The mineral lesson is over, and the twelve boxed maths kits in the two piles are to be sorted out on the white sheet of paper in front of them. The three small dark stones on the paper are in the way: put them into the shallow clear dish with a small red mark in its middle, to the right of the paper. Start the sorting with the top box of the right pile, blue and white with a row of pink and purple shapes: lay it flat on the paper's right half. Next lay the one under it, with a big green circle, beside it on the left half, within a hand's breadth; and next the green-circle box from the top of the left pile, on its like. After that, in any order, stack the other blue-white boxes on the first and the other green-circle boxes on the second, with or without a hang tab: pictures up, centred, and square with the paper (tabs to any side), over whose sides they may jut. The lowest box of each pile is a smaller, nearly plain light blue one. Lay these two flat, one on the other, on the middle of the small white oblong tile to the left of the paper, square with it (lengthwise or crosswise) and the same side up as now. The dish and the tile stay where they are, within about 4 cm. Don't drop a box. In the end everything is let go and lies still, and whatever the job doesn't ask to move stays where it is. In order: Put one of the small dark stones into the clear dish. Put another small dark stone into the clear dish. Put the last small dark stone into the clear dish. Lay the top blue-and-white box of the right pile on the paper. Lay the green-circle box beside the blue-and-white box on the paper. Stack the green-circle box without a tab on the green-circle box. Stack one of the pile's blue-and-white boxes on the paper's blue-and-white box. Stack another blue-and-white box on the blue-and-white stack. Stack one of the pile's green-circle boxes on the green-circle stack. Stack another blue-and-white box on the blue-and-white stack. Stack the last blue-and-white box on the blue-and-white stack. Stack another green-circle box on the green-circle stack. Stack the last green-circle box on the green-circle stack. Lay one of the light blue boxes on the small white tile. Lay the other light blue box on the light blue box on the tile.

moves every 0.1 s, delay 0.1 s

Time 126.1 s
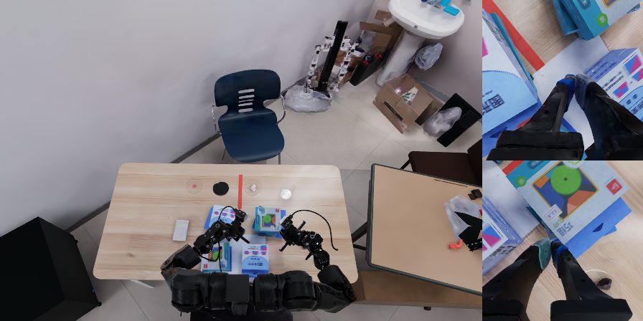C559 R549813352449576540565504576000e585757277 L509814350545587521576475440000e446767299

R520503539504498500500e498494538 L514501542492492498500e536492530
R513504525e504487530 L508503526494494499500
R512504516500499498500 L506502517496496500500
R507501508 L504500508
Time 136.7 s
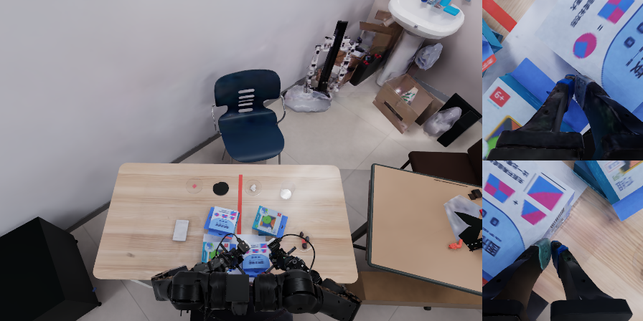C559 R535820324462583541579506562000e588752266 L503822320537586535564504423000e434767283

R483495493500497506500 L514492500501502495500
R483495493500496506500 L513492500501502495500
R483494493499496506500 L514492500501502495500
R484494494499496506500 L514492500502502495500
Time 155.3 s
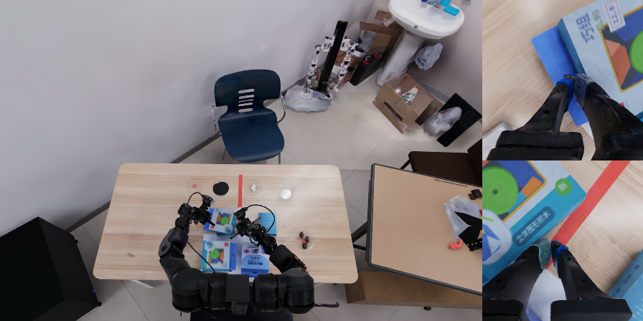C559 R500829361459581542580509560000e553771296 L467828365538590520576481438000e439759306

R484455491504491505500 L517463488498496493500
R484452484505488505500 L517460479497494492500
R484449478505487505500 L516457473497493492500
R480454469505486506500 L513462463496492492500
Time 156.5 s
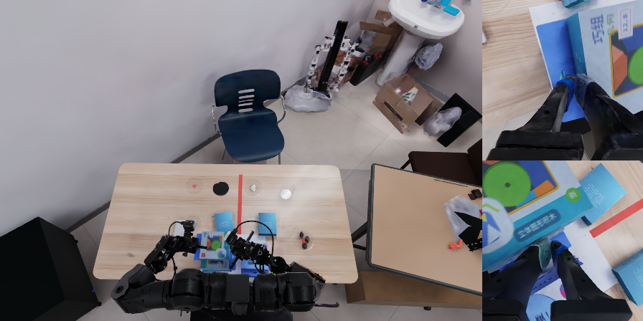C559 R491805328447578533551498586000e567770283 L459806325538590521591466477000e414742271

R483506482500495507500 L514512482498500494500
R485502488500496507500 L516507490499501493500e507515489
R486495491500496506500 L517500493499502493500e506513491
R486490494501497506500 L517495496500502493500
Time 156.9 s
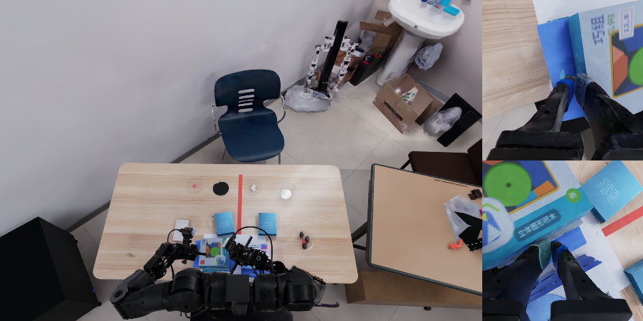C559 R490809325446578532550498587000e567770281 L459811321537591519592467479000e415741268

R485490494500497506500 L517494497500502493500
R485490494500497507500 L517494497500502493500
R485490494500497507500 L517494497500502493500
R485490494500497507500 L516494497500502493500
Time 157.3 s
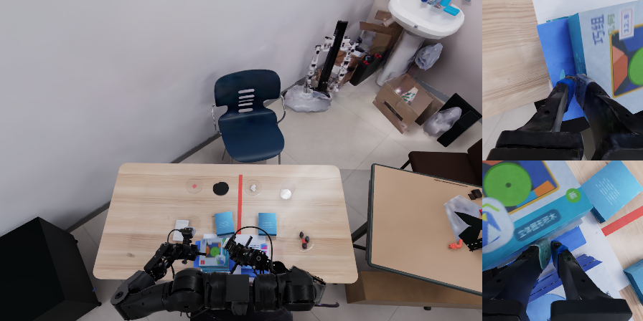C559 R490809325446578532549498587000e567770281 L459811321537591519592466480000e415742267

R485490494500497507500 L516494497500502493500
R486492492500499507500 L517496497500504493500
R487494491500500507500 L518498498500505493500
R491498494500500506500 L513501498500505493500
R496502496500498506500 L507503498500503493500e507512493
R502501497500497505500 L499501498500502494500e506510491
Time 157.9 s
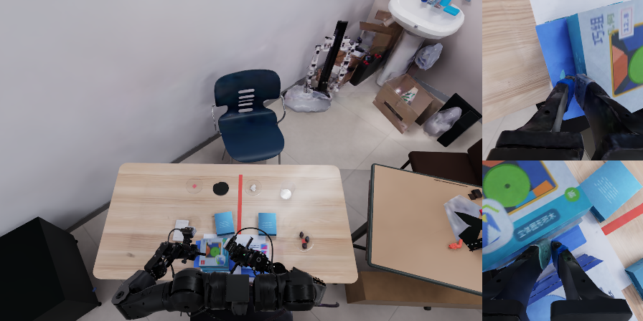C559 R491810325445576534551499586000e568770280 L459812321541590517590464475000e416743267

R509501498500498504500 L492500500500500495500
R510488498 L490487500
R509475498 L491476500
R503472506 L495474508497494500500e501501496
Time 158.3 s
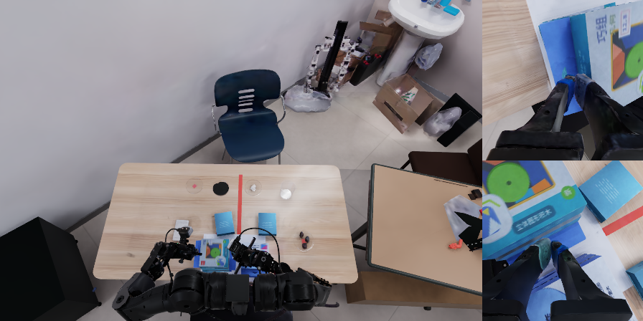C559 R493808324441574532549501587000e572768280 L457809321546587518588459475000e416744265

R502477515 L498479514493487498500e508518500
R502487514 L503486515497489497500
R500495505 L502493509501496499500
L501498501
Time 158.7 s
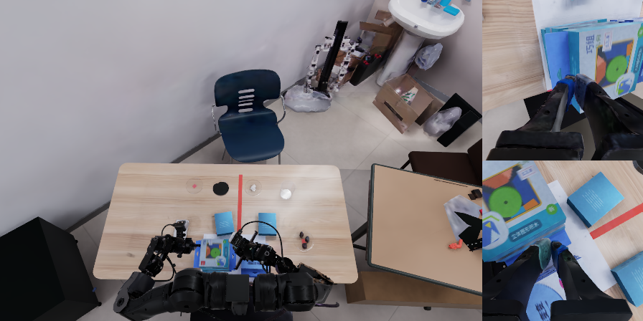C559 R494800328441573533550501587000e573767282 L456802325544588517590457488000e417746265

R500500498
R500500498
hold
hold
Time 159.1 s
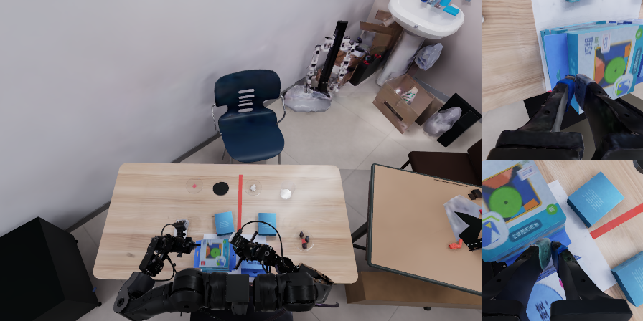C559 R494800328441574533550501587000e572767282 L456802325544588518590457488000e417746266

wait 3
R508502506498505499540 L502503508500499501540
R515505513495509498540 L504505516501497503540
R526508524493517497540 L507509529502495505540e514529519
R535512532491522496540 L510511536502495506540e519534526
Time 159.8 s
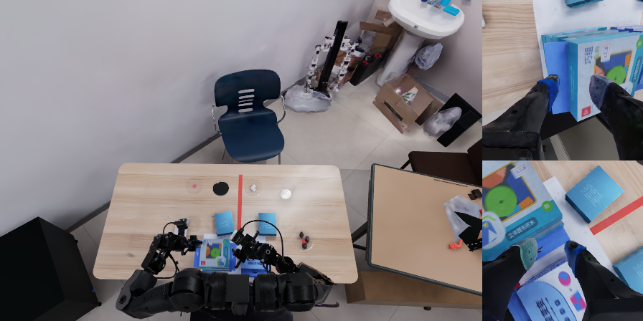C559 R498801331445576534559506581042e573767282 L457804330539590519592462492043e420751270

R539516536490525497540 L517512541503494505540
R539518537490526497536 L517514541503493506534
R538523536490526497520 L521518537501494507517
R534526535490526498508 L523521534500494507506
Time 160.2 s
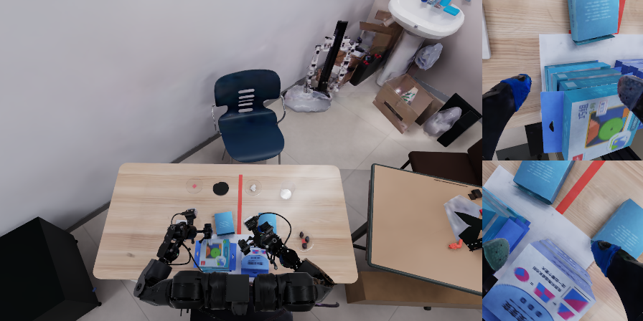C559 R512808343459583538580513558088e572767284 L463810343530592524595469500089e427761279

R534528534489527498500 L526523532500494506500
R534528533489527499500 L526525530499494506500
R532527532491526499500 L525524528498494506500
R530527530491525499500 L523522526498495506500
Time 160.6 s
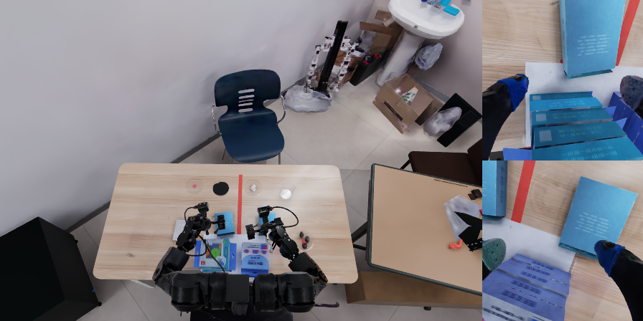C559 R528820356476590537596517520092e566769289 L474821355518595524597478510092e440767293

R523520524493519500500 L518517521498496505500
R519514519495515500500 L513513516499497504500
R511508510498508500500 L505507510e516502508
R505503504500503500500 L501502504e508502502
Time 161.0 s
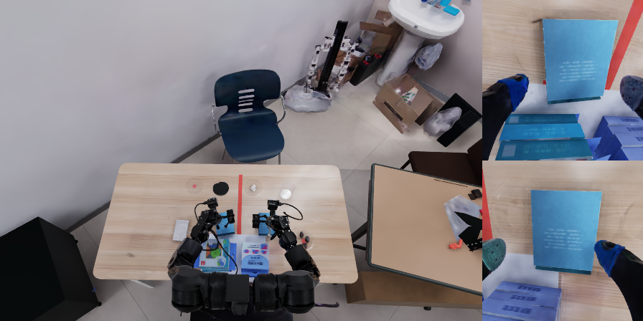C559 R534826363483592534598518500092e562769294 L479826361513596524597483515092e449769299

hold
L498501499
L498501500
L498501500
hold
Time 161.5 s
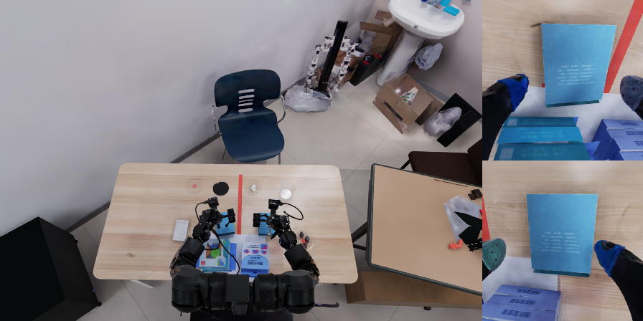C559 R535826363483592535598518499092e562769294 L480826361512596524597484515092e450769300

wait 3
R504501501 L504500500500501500500
R509501502 L509500499
R508509501 L508508498
R505516501 L505515499
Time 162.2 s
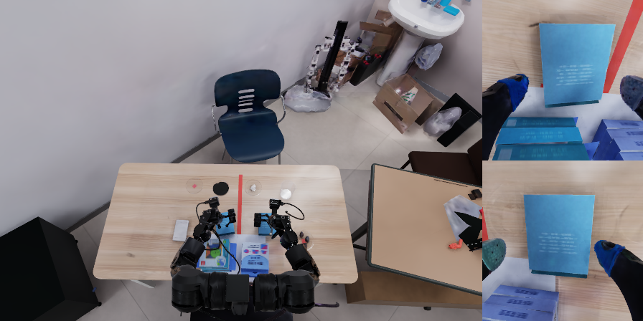C559 R537828364483592535598519499092e562769294 L481827361512596524598484515092e451769300

R501517499 L501518498
R499515499 L502516497
R493508501 L509510499
R486502500 L516504501
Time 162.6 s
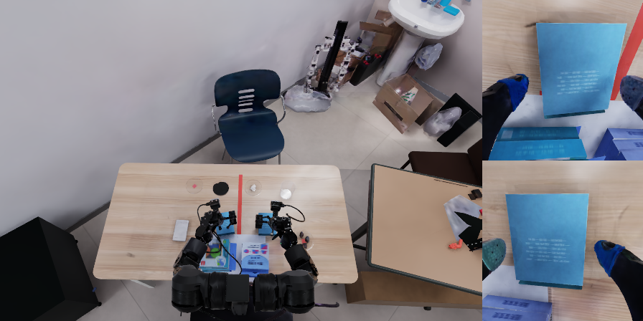C559 R537834363483592534598519497092e560770295 L481833361511596524598485515092e454770300

R488506502500500499500 L514507502499501500500
R495513501500500497500 L507513502500501502500
R501514500500500489500 L500514499498501511500e518499507
R502511499500499481500 L499510498496501518500
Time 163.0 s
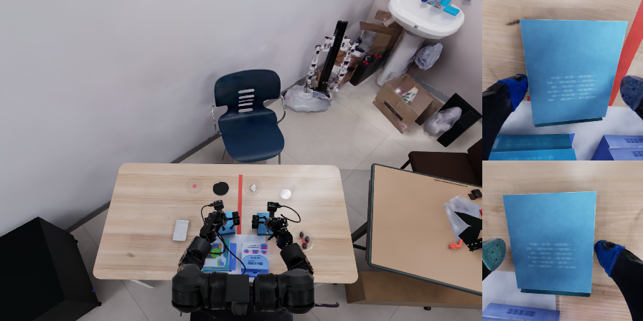C559 R535837364487593534599515496092e557770296 L484837361508597523598488514092e458770302

R498504501500499487500 L504503501498500511500
R498500501500499496500 L504499502500501503500
R502499502
R503499501
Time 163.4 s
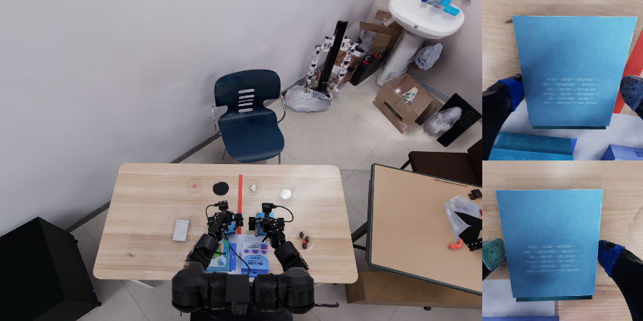C559 R534839364499594534600502497092e553770298 L485839361497598521599500513092e463769304

R501499501
hold
hold
hold
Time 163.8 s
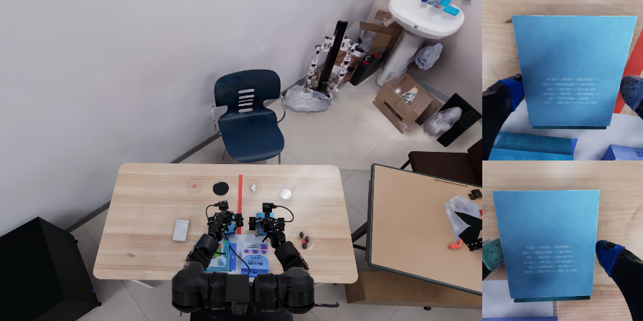C559 R534838364500594535600501497092e553770298 L485839361497598521599501513092e463769304

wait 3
R500500500500500500484 L500500500500499500484
R500500500500500500484 L500500500500499500484
R500500500500500500490 L501500500500500500490
R500500500500500500492 L500500500500500500492
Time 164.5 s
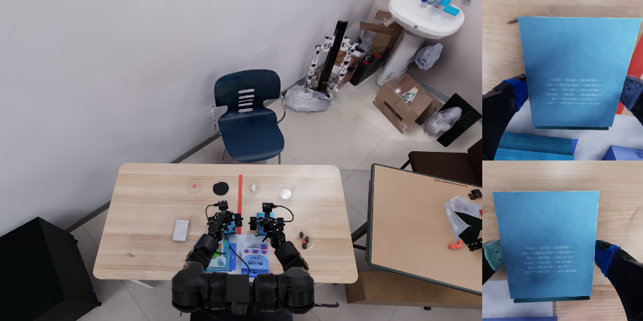C559 R534838364500594534600501497085e553770298 L485839361496598521599501514084e463769304

R500500500500500500492 L500500500500500500492
R500500500500500500492 L500500500500500500492
R499491500 L497491500
R497482500 L495482499
R489483500 L481483499501503501490
R482489498 L469489496501505500490
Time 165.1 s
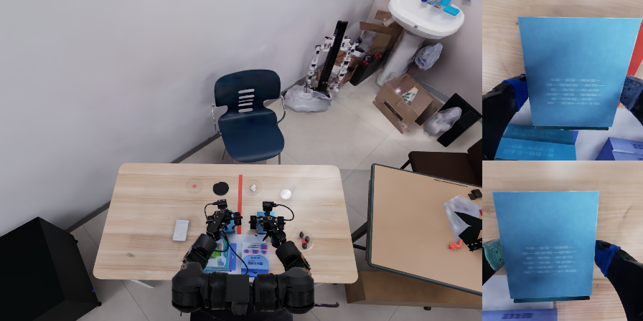C559 R534833364501594535600500496084e554770298 L482833361497598521599500512084e458769303

R472493495 L448493491500506501490
R464493494 L437492488499506500490
R459496493 L428493488500506501490
R459498495500500501490e469503499 L426495488500507501490e464491478
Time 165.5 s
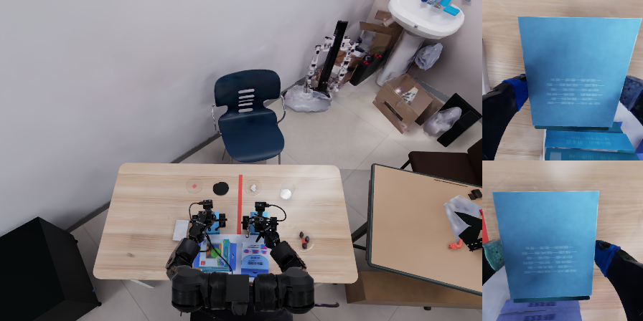C559 R522831362500594534600501497084e548771298 L460830358499598521600500502084e444767298

R462502495e468501499 L430500487500507501490e471490482
R465506493 L434502488500505501490
R476510494 L449506489499503501490
R484509498 L462507492499502500490
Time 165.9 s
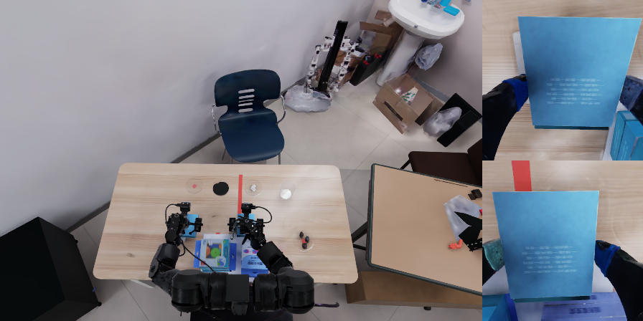C559 R509833360500594534600501496084e538770299 L435830355500598521600502492084e434764293

R491513500 L480512496
R495518500 L491516499
R499513498 L497511500
R499505498 L503506499
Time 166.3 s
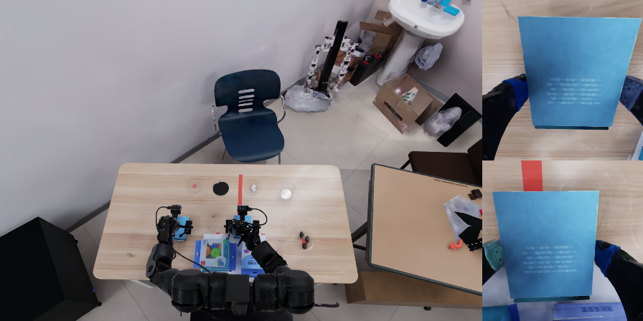C559 R507838360501594534600500497084e534770300 L429834354501598521600501492084e433762293

hold
hold
hold
hold
R499501499500501501514 L501500501500500500514
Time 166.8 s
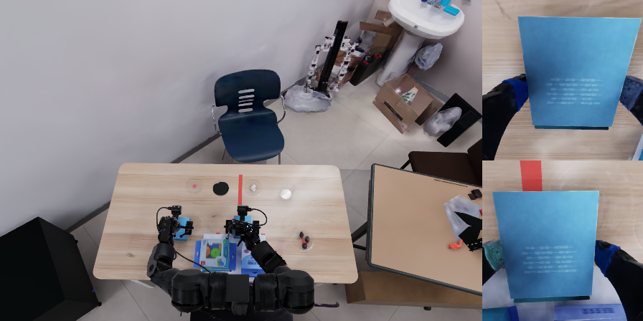C559 R506838360501594534600500497084e533769300 L430835354501598521600501492084e433763294

R499501499500501500510 L500500500500500500509
R499500500500500500507 L500500500500500500507
hold
hold
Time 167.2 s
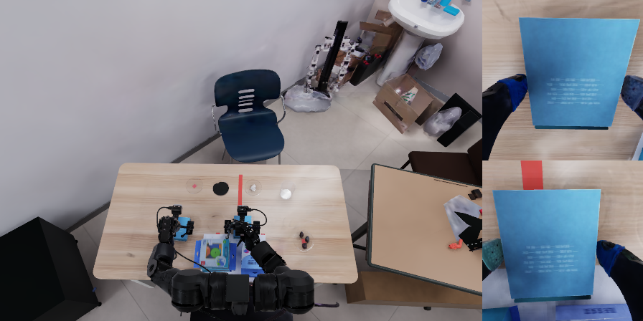C559 R506838360500594534600501496092e533769300 L430835354501598521600501492092e433763294

hold
R500494500 L500494499
R500488500 L500488500
R501480501 L499480501
R501477500 L497476500
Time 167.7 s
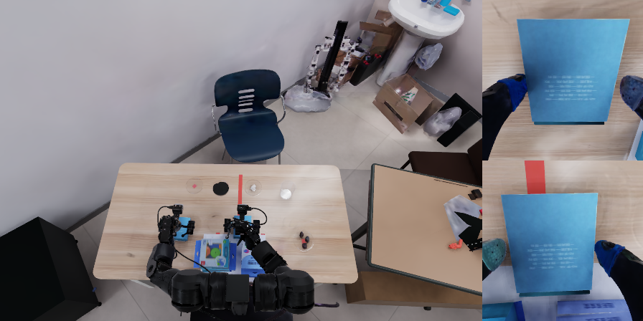C559 R506834360500594534600501496092e536770299 L431831354502598520600500491092e432762293

R511479499502499500500 L510479501502499500500
R521483497503498500500 L523484502
R539483491503497499500 L542485503503500497500
R547478489504496500500 L555484504504500496500
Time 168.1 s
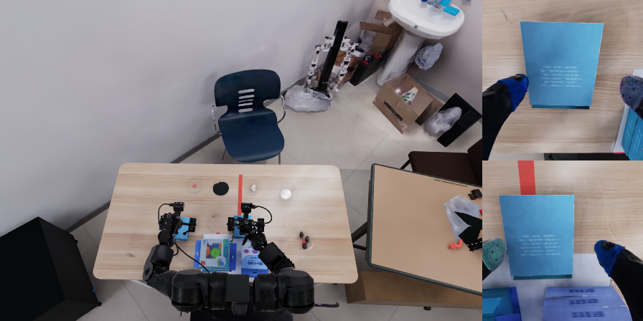C559 R514826359499593536600502498092e546772295 L438824355501597523600501493092e432763291

R553476490505495500500e542504468 L564487504504500495500
R553477488505495500500e537501464 L568491504504500495500
R554481488505497501500 L570500504504500495500
R555485488504497501500 L570506504503501495500
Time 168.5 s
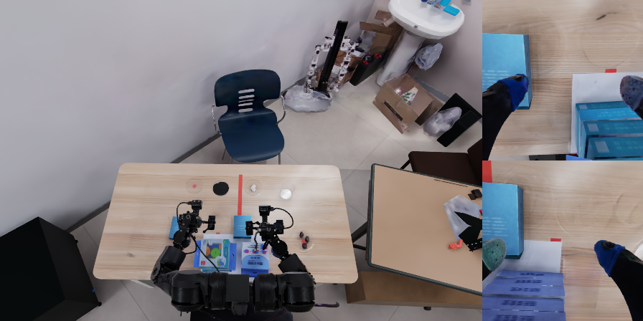C559 R535818354496591542600501505092e562771284 L463821356506596528600496495092e439767292

R555486489505497500500 L569509505503500494500
R554486488505496500500 L568509506503499494500
R550487488504496500500 L563509505502499494500
R548488490503497499500 L560509504502500495500
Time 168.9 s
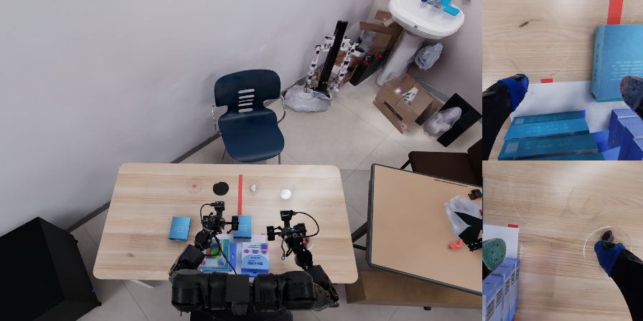C559 R556813349493588547599502511092e576765273 L490825357513594532599488494092e453772295

R537491492503498499500 L545507504501500496500
R529493494502499499500e510488485 L535505501500500497500
R513497496e503496492 L516502502e515501501
R505499499 L504501501
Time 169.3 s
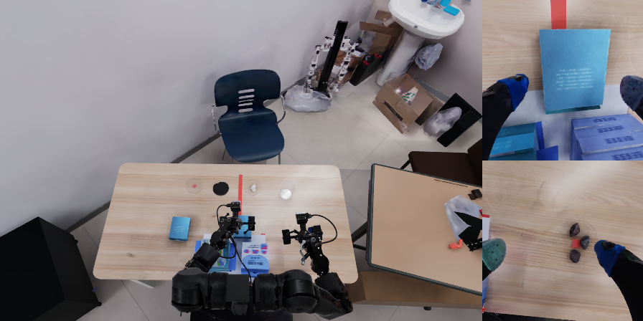C559 R567810347493587549599501513092e582759267 L503826358517593534599484494092e462773297

hold
L499502498
L499502498
hold
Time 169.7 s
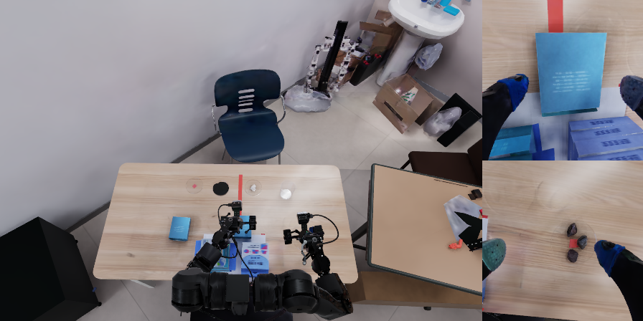C559 R568809347493587549599501513092e582759267 L504826359516592535599484495092e464773297

hold
hold
hold
L501507498
L501515496500499500500
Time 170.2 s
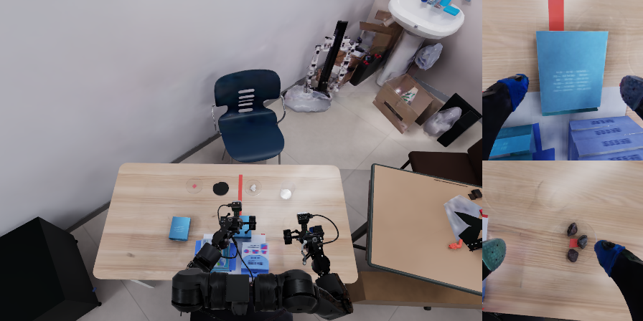C559 R568810347493587549599501513092e582759267 L503827359516593534599484495092e464773296

L501517495
L501516497
L508508500
L514502500
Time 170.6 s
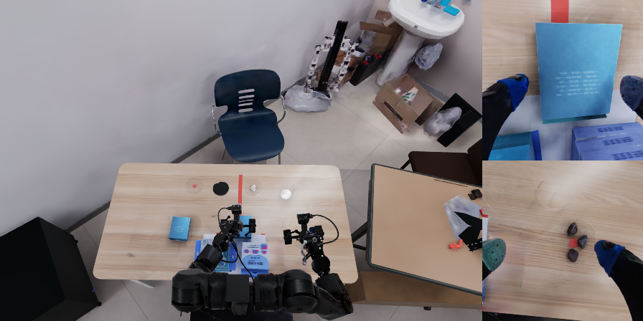C559 R568810347493587549599501513092e582759267 L504834357516593533599485496092e466774296

L513505502
L506513503501500502500
L500514500500500511500
L499509500500500519500
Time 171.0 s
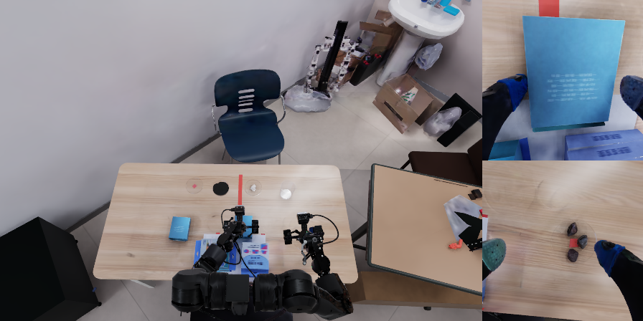C559 R568810347493587549599501513092e582759267 L506837357513593533599488497092e470773297

L503501503501501512500e511493513
L503498503501501504500e502496507
L498498504
L496500503
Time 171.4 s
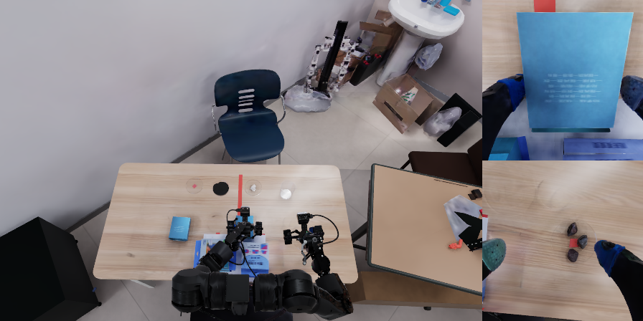C559 R568810347493587549599501513092e582759267 L508839356501594533600500496092e474771300

L497499503
L498499503
L499499502
hold
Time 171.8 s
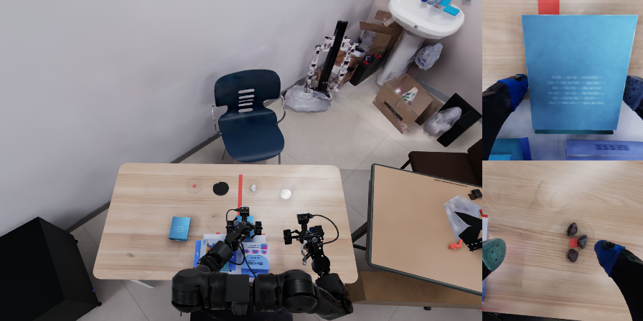C559 R568810347493587549599501513092e582759267 L507839357500594534600501496092e474771300

hold
hold
L500500500500500500484
L500500500500500500484
L500500500500500500490
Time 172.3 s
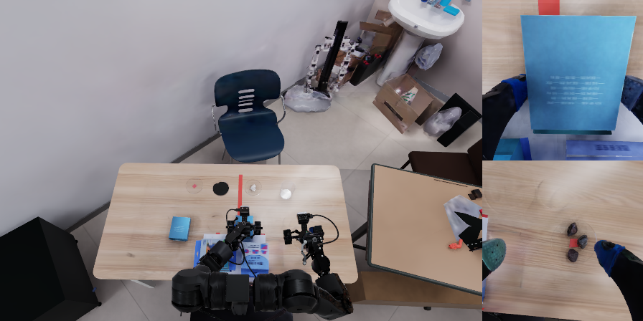C559 R568810347493587549599501513092e582759267 L507839357500594534600501496085e474771300

L500500500500500500492
L500500500500500500492
L500499500500500500492
L498491500
L495482500
L483481501
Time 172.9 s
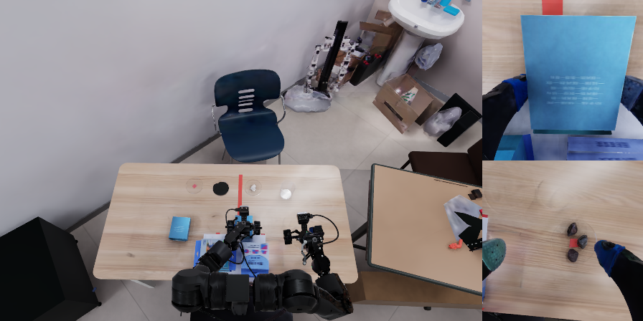C559 R568810347493587549599501513092e582759267 L506836357500594533600502496084e471771300

L472485501
L452488499501501500490
L444486498
L436485498500501500490
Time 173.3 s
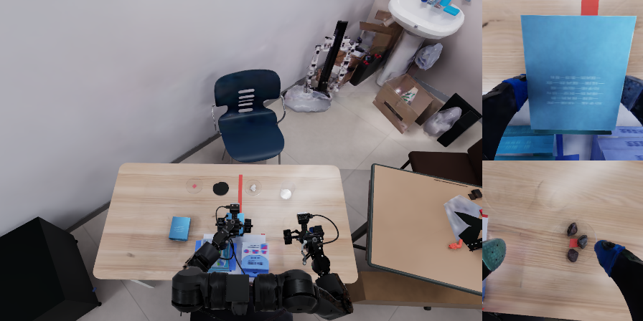C559 R568810347493587549599501513092e582759267 L489830358500594535600502495084e457772297

L436484497e462496479
L434485497e465494478
L434488495501500500490
L433493493
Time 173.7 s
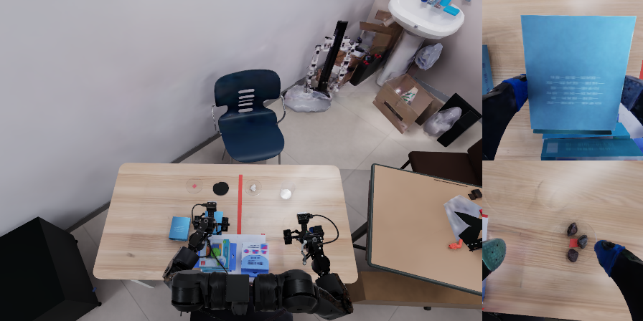C559 R568810347493587549599501513092e582759267 L467825357501594534600501493084e443770291

L432495493500501500490
L436498493
L437500492
L453505493
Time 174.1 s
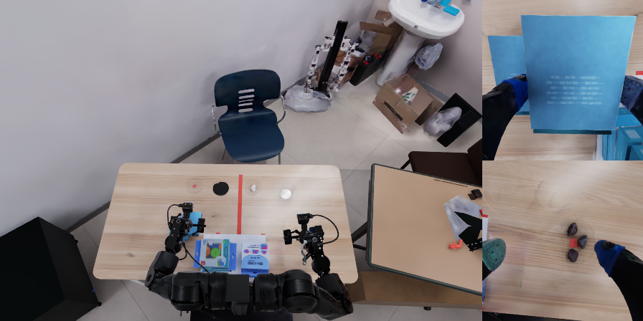C559 R568810347493587549599501513092e582759267 L440823355503594535600500491084e431764285

L464507494
L483512497
L493516498
L499512499
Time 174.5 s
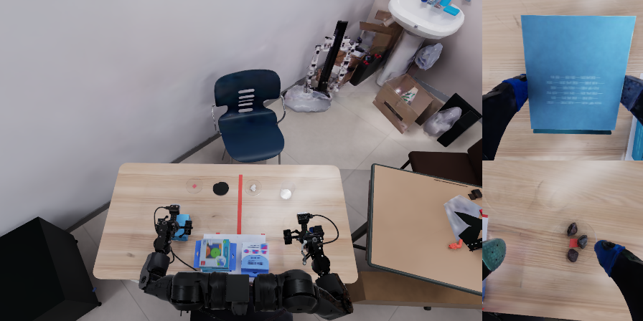C559 R568810347493587549599501513092e582759267 L429827354501594535600502493084e428762284

L503505500
L502500501
L502500501
L502501501
L503501501
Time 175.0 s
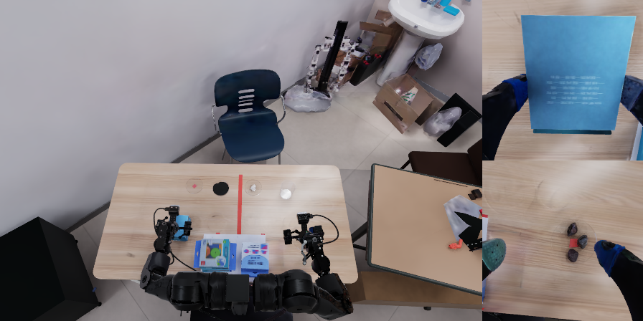C559 R568810347493587549599501513092e582759267 L429828354501594534600501493084e429762285

L502500500
L502500500
hold
L501501500500501500514
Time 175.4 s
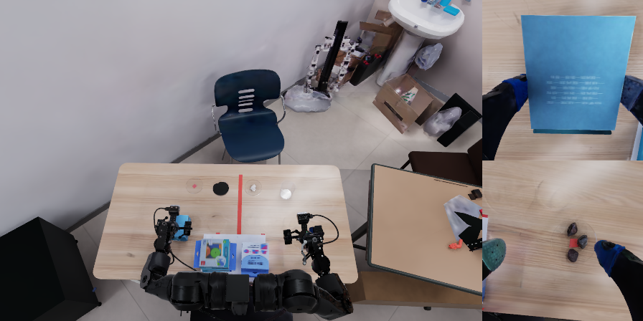C559 R568810347493587549599501513092e582759267 L430828354501594534600501493084e429762285

L501501499500501500509
L501500499500501500507
hold
hold
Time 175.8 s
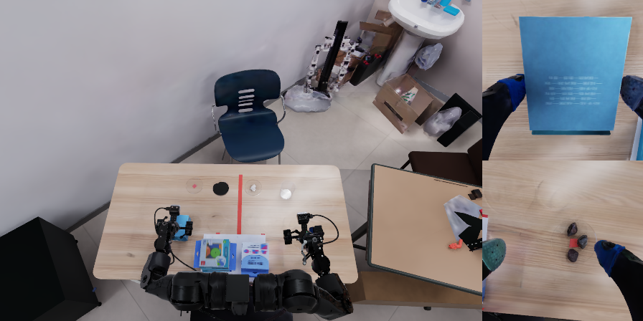C559 R568810347493587549599501513092e582759267 L430828354502594535600501492092e429762285

hold
L499494499
L500488500
L499480501
L498475502
L492471497503498500500
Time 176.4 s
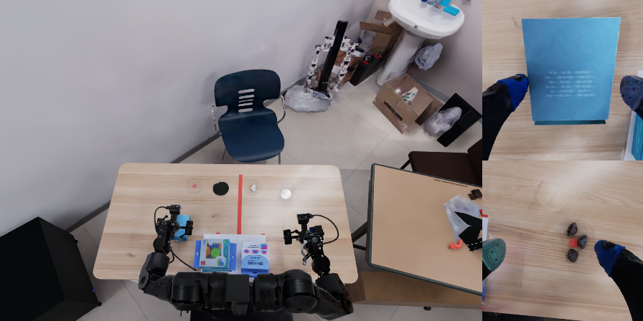C559 R568810347493587549599501513092e582759267 L431822354503594534600501490092e427760283

L487468492504498500500
L481466486504497501500
L481463485505497501500
L484470487504498501500
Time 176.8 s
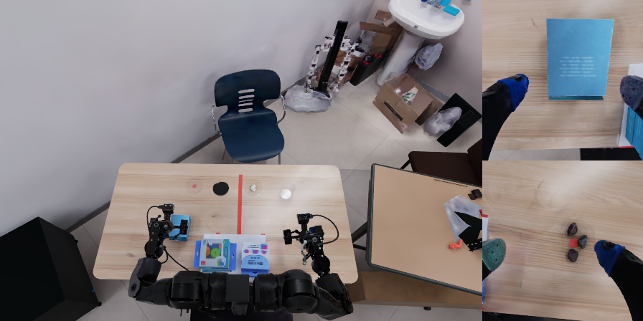C559 R568810347493587549599501513092e582759267 L427810351503592539600500493092e422755278

L488478490503499501500
L494489494
L496495498
hold
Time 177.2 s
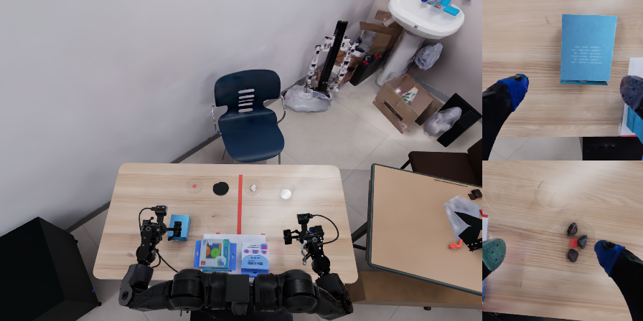C559 R568810347493587549599501513092e582759267 L423803347502591542600501494092e418750272

L498498501
L499498501
L499498501
hold
hold
